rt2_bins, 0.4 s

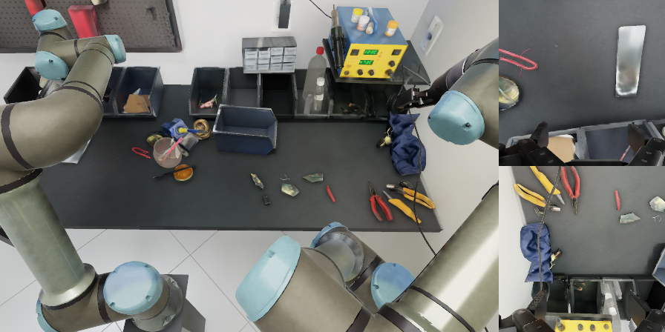R 376 -377 426, 48 -2 -88, 2 100 -1, 88. L 649 609 203, 8 6 -99, 10 99 7, 87. Camera -149 26 928, 57 1 -82, 1 -100 -1

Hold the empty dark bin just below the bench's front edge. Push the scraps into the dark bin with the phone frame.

0 128 128 128 128 128 128 0 130 196 47 120 140 125 1
